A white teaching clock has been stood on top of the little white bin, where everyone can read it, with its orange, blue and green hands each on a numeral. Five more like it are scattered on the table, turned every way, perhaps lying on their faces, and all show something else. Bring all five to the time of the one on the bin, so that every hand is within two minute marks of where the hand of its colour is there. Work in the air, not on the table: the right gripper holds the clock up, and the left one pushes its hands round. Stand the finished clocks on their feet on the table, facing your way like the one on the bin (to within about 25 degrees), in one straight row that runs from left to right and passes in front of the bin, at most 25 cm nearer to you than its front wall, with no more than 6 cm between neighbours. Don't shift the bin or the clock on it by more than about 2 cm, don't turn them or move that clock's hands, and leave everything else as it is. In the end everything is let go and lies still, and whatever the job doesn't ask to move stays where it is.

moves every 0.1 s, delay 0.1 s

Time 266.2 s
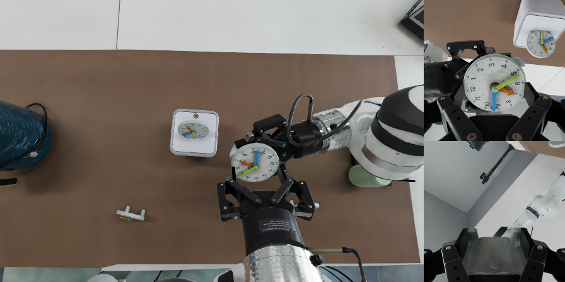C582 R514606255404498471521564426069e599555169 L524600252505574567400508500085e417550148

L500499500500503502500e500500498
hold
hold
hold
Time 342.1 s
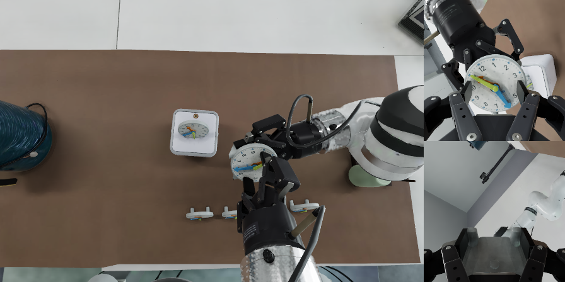C582 R514605255404498471521564426069e600555169 L523599253506574567462564433067e416549147

hold
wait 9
L500500500501516515500
L500500499502531529500
L500500499502543539500
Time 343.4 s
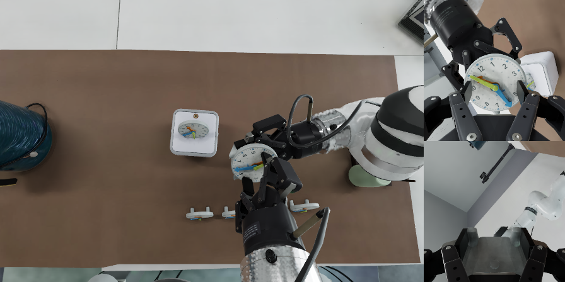C582 R514605255404498471521564426069e600555169 L523599252506574567451561438067e416549147

L500500500503547543500
L500500500503549545500
L501500500503550546500
L501500500504550546500
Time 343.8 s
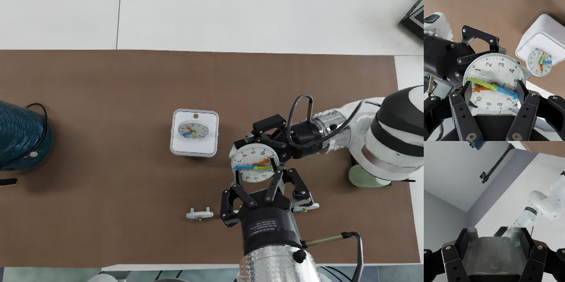C582 R514605255404498471521564426069e600555169 L523599252506574567411534470067e416549147

L501499500504551546500
L502499501503542538500
L502499501503534531500
L502499501502521518500
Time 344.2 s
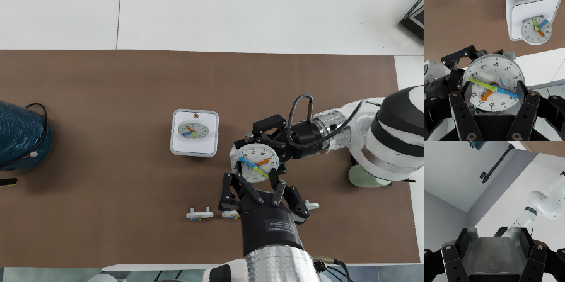C582 R514605255404498471521564426069e600555169 L523599252506575566405485526067e416549147

L502499501501511510500
L502499501501504504520
L502499501501502502520
L502499501501501501520
